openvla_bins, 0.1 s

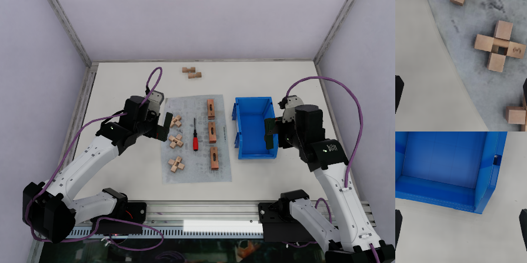R 274 10 840, -15 -31 94, 98 -19 9, 87. L -148 -20 912, 29 -28 91, 92 34 -19, 85. Camera 948, -2 -48 -88

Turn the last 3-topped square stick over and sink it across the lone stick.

128 128 128 128 128 128 255 112 132 119 130 124 122 254
